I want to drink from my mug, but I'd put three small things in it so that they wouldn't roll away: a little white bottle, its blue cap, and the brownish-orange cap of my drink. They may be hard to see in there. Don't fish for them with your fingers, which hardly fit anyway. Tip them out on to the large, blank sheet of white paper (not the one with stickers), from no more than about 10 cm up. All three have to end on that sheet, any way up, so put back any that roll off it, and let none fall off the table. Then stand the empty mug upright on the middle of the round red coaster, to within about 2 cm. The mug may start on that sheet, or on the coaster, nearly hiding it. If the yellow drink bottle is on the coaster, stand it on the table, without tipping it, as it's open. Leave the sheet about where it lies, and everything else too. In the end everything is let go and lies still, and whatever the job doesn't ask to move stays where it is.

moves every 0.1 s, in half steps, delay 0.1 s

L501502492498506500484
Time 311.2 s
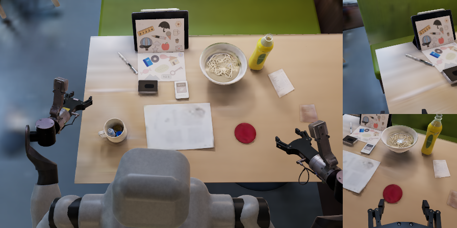C569 R607754330470558576593500537071e596749215 L420787381523558578596500472071e408773255

L504504485496512501484
L500508474494522503490
L500512464493528505500
L495516456493532505500
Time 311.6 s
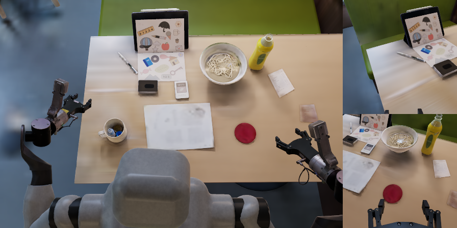C569 R607754330470558576593500537071e596749215 L422788378532560573592500460055e402769253

L497516454492536503500
L492518451495536505500
L492518449498536502500
L493520444502536498500
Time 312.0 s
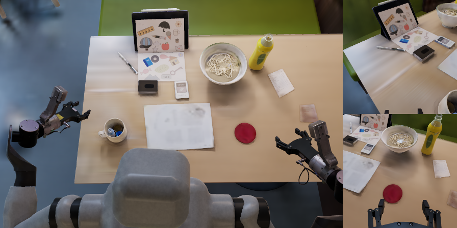C569 R607754330470558576593500537071e596749215 L422790368549563561578500437055e392760249

L493520444505534495500
L497520442509532491500
L501518441510530486500e488476478
L507518442511524480500e492480477
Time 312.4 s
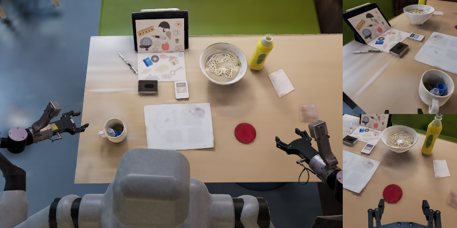C569 R607754330470558576593500537071e596749215 L423793357567555549558501419055e389755245

L509522444511520478500
L506518463506510485500
L510512474506504485500e492484489
L516506475507504483500e488478490
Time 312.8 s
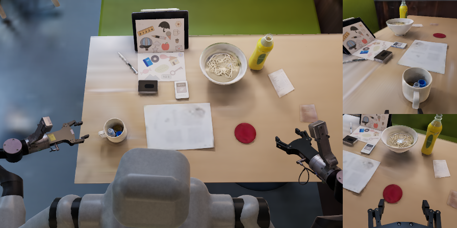C569 R607754330470558576593500537071e596749215 L425794348580539545548501412055e389753242

L511518470504504487500
L511512478504504489500
L508506487503502491500e486482502
L507502491503502491500e480474503
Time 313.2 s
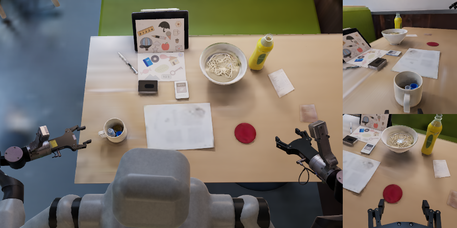C569 R607754330470558576593500537071e596749215 L427796343584532544546501411055e388752240

L506510485501502494500
L508508485503500493500
L510504486505500491500e492488499
L510504488505500491500e486482504
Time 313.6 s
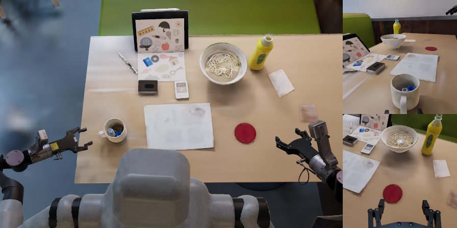C569 R607754330470558576593500537071e596749215 L429796341586524545546501411055e387749240

L504510489
L501506496
hold
hold
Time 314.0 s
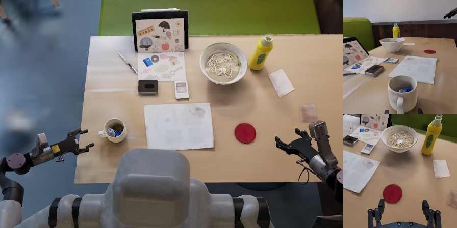C569 R607754330470558576593500537071e596749215 L430797340587523544545501411055e385748240

hold
L504506501
L510512500498500498500
L521520505
L528526508e496502515
L537522514e495502519
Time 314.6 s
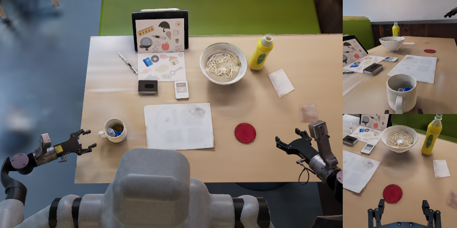C569 R607754330470558576593500537071e596749215 L433800341587523545546500411055e386749242

L539518516
L528510512
L522504511
L524506512
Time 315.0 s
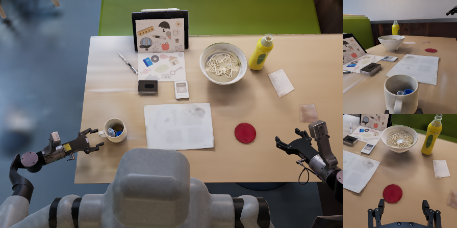C569 R607754330470558576593500537071e596749215 L438803343587523544546500411055e386751244

L518504509
L509500503
hold
L502500500500500500460
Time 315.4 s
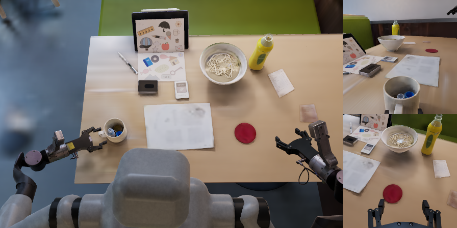C569 R607754330470558576593500537071e596749215 L441804345587522544546500411055e387752245

L502500500500500500460
L502500500500500500460
L500500500500500500476
L500500500500500500485
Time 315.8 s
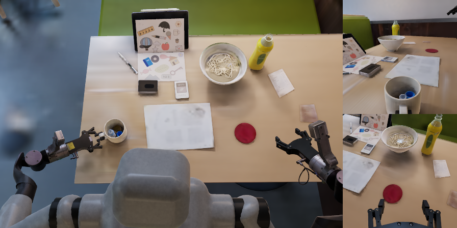C569 R607754330470558576593500537071e596749215 L441804345587522544546500411015e387752245

L500500500500500500485
L500500500500500500485
L500490500
L500480500
L500468500
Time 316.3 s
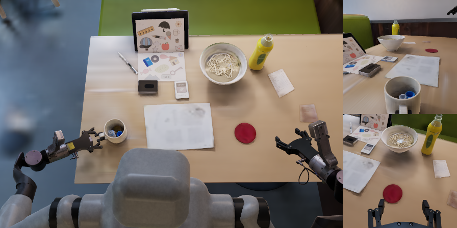C569 R607754330470558576593500537071e596749215 L441803344587523544546499411015e386752245

L500462502
L500476502
L500490502
L498494502
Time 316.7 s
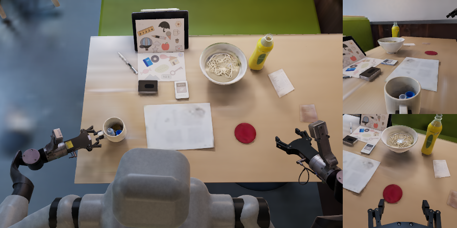C569 R607754330470558576593500537071e596749215 L441799344587523544545500411015e385749244

L498494502
L500494502
hold
hold
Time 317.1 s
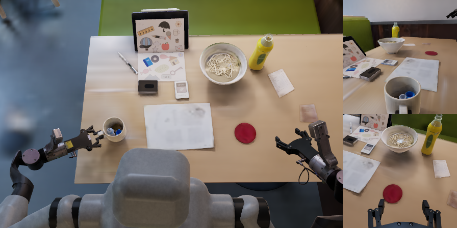C569 R607754330470558576593500537071e596749215 L441798344587523544546500411015e385749244

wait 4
L511498506507502503490
L522496513513504508490
L542490522522508513490
L553486528529512518490
L562482531533514517490
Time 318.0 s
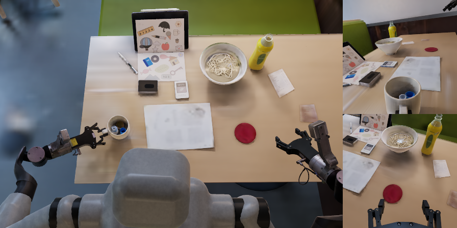C569 R607754330470558576593500537071e596749215 L447798347587525544541514410015e386751246

L562482533533514517490
L564482532533514515490
L564482534533514515490
L566484534533516515490
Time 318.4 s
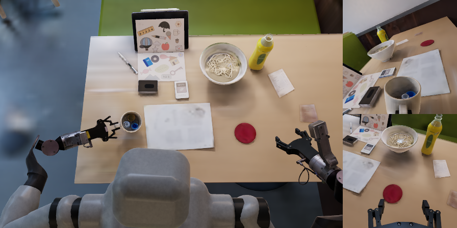C569 R607754330470558576593500537071e596749215 L460796354587527540526542413015e389757253

L566484536535516515490
L563486539535516515490
L561488539532516513490
L559490541532514513490
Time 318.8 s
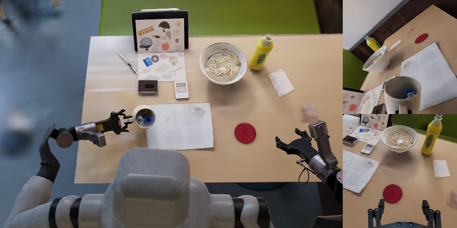C569 R607754330470558576593500537071e596749215 L471794360589529536512562423015e393763260

L559492541532516513490
L559494539532516513490
L557494540534516513490
L554496534532516511490
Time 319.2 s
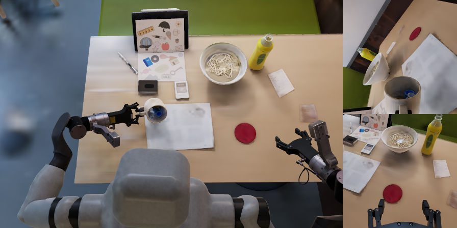C569 R607754330470558576593500537071e596749215 L483794367589531533495579439015e400768270

L552498532532516511490
L551502526532518511490
L550504522532518511490
L543506517534516509490
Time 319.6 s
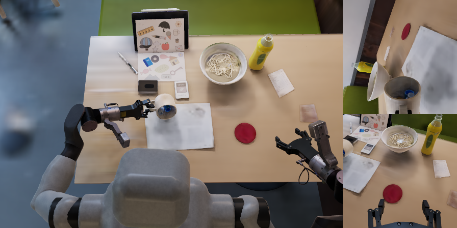C569 R607754330470558576593500537071e596749215 L493796372590532528480590462015e407772279

L540506512534516509490
L533510505532516509490
L529508504530516509490
L520504499528514508490e489486522
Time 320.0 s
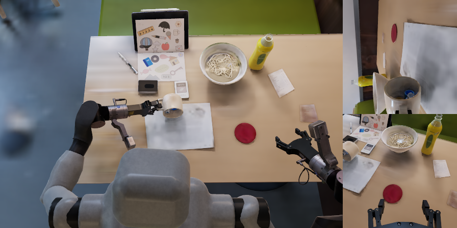C569 R607754330470558576593500537071e596749215 L499799374591533525469594488015e412773283

L516498497527514506490e475480522
L506500497526514510490
L505494495526512508490
L505490493525512506490
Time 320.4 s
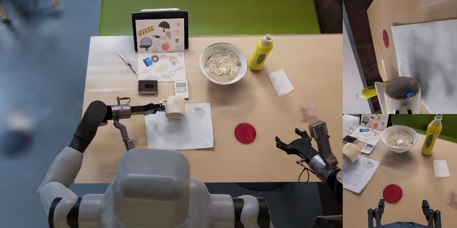C569 R607754330470558576593500537071e596749215 L502799372591534522463592510015e409770286

L505490495525512506490e472476515
L505488495525510506490e468472517
L501490494526512508490
L503492491525512506490
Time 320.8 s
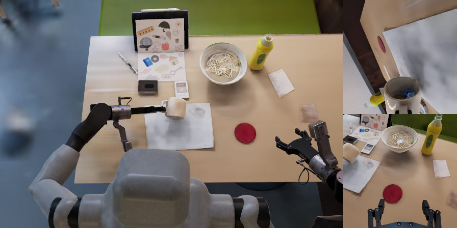C569 R607754330470558576593500537071e596749215 L502798370592535520460587529015e405767288

L503490495527510506490
L503490491527510506490
L503490491529510505490
L500492490532512507490
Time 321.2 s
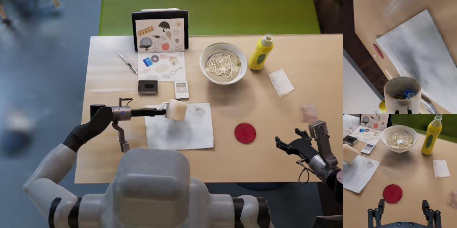C569 R607754330470558576593500537071e596749215 L503797368591536519459578548015e401764288

L500492488534512509490
L498490490536512508490
L498490488536514508490
L496484490536516508490
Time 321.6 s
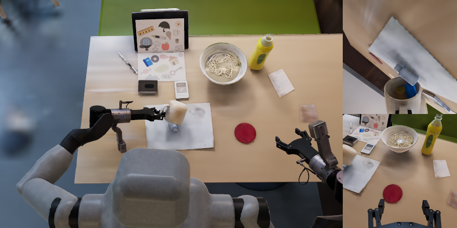C569 R607754330470558576593500537071e596749215 L502796366591537520460561569015e397761288

L494476491536516508490
L493474495538514508490
L493478495537514506490
L493482497535516507490
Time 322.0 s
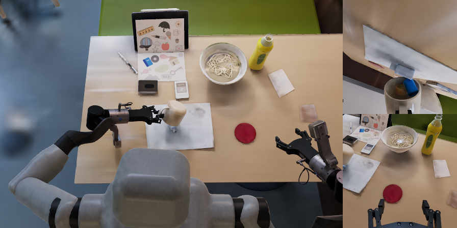C569 R607754330470558576593500537071e596749215 L501793364590538520465538586015e394757288

L494484501536516508490
L493478507535512503490
L493472509532512497490e483472511
L492466513520506489490e485476510
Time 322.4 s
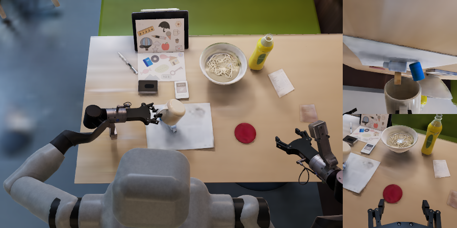C569 R607754330470558576593500537071e596749215 L499789364591536520474515595015e391754288

L491460520511502482490
L495460519508500485490
L499458518504498489490
L502472510503500493490
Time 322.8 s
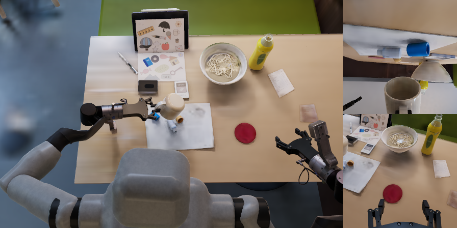C569 R607754330470558576593500537071e596749215 L498782367595525520476510597015e389752289

L503486506
L503494504
L503496504
L501496504
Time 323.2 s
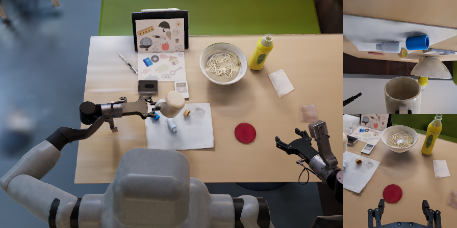C569 R607754330470558576593500537071e596749215 L498780367595524520477511597015e390751289

L501496504
hold
hold
hold
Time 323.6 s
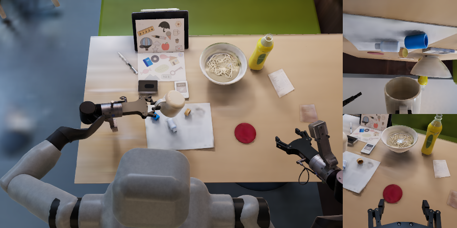C569 R607754330470558576593500537071e596749215 L498779368595523521477510597015e390752290

hold
L500500500493500497490
L500500500485502496490
L502500502475502496490
L505496503470502493490
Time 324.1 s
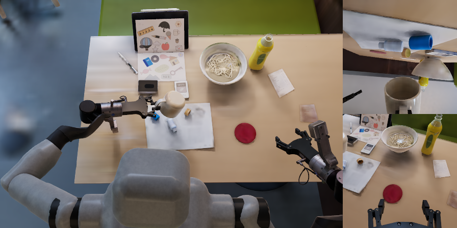C569 R607754330470558576593500537071e596749215 L498779367596523518478518596015e390752290

L506496501466502491490
L508500501463500494490
L512500500463500494490
L514498500463500494490
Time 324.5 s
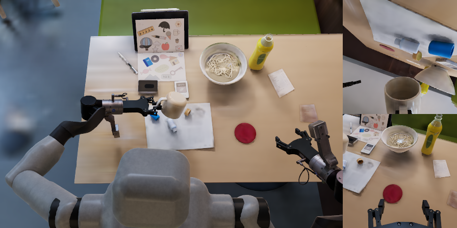C569 R607754330470558576593500537071e596749215 L500779367597522511480543588015e393753293

L518500499461500494490
L520500499461500496490
L522500499461498496490
L524500498463498496490
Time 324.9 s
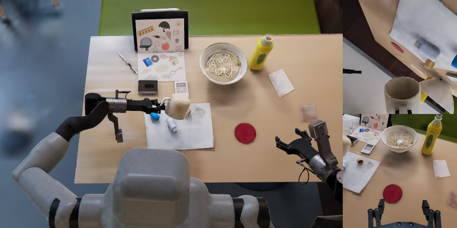C569 R607754330470558576593500537071e596749215 L504779367598520505482567572015e397755297

L526502496463498498490
L527504494461498498490
L529502493461498498490
L531506491461496498490
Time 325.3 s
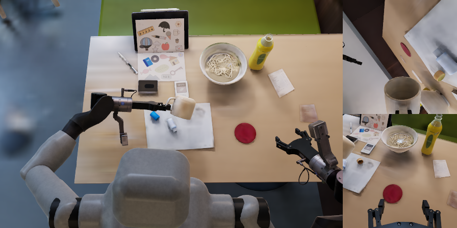C569 R607754330470558576593500537071e596749215 L509780366598520502482585550015e402758299

L533506491461496498490
L535508488459496498490e516502512
L537506488461496498490e511496517
L535510488464496500490
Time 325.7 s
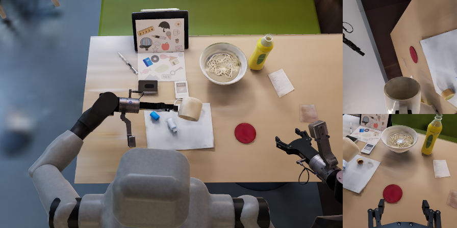C569 R607754330470558576593500537071e596749215 L516781364598519500482596522015e406761300

L539508488462496500490
L541508487462496500490
L543508487462496500490
L543508487462494500490e515496516
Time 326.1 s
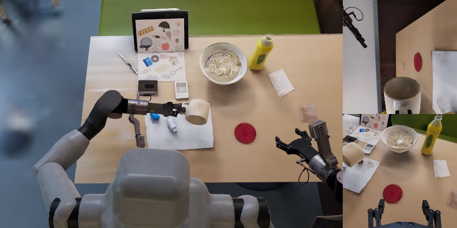C569 R607754330470558576593500537071e596749215 L524783363598519499481598493015e410762303

L544508485464494500490e514498514
L544510483464496502490
L546508483462496500490
L546508485464494500490
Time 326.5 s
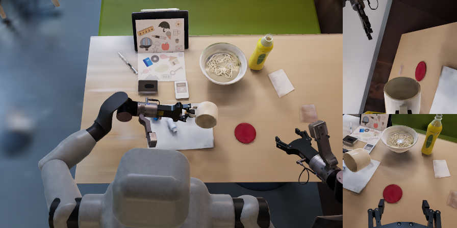C569 R607754330470558576593500537071e596749215 L533785361598519499482592465015e414762305

L548510484464492500490
L550510482461494498490
L549512480461494498490
L550512482464492500490
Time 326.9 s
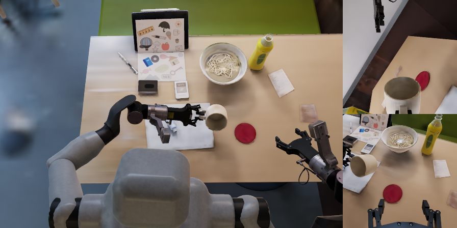C569 R607754330470558576593500537071e596749215 L542787359598519500485578439015e419764306

L551512480464492500490
L553512479461492498490
L553512479461492498490
L553514479463490498490
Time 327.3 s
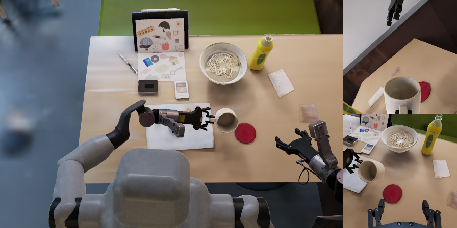C569 R607754330470558576593500537071e596749215 L553789356598519502490558419015e427768305

L553512479463490498490e546524481
L554512481463490498490
L556512481463488496490
L552514484465488497490
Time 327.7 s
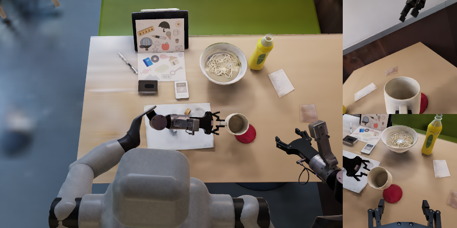C569 R607754330470558576593500537071e596749215 L565793353598520506499531405015e436772302

L532508487477494498490
L527506490483494497490
L527510492481492497490
L528508487481494497490
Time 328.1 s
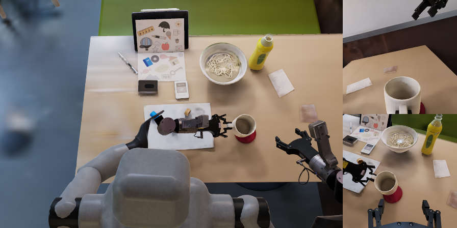C569 R607754330470558576593500537071e596749215 L570795352597521508504518402015e442774300

L521506493484494499490e511498504
L513502494490496500490e502494510
L509506494496498501490
L508506497494498499490
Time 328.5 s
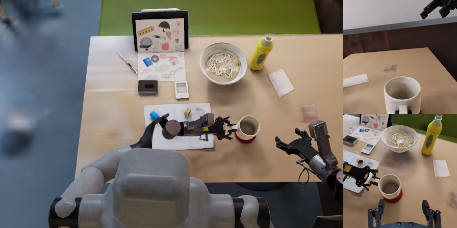C569 R607754330470558576593500537071e596749215 L574797351597522510509508401015e445774299

L511506494491496497490
L511508492491496497490
L511508492492496499490e503498504
L507504495494498499490e500494510
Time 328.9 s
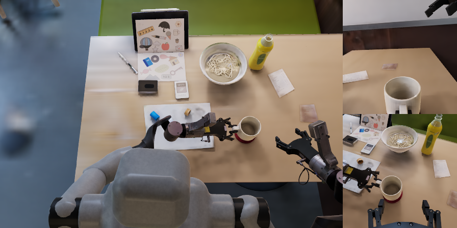C569 R607754330470558576593500537071e596749215 L576799350597522512512502401015e446774299

L504500497
hold
L502496498
L502494498
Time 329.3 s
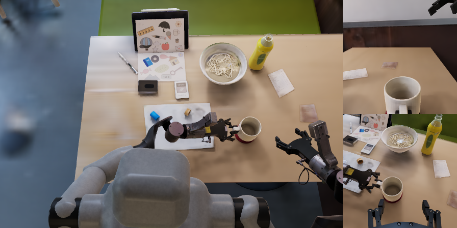C569 R607754330470558576593500537071e596749215 L576800350596523512512500401015e446773300

L502494498
L502496498
hold
hold
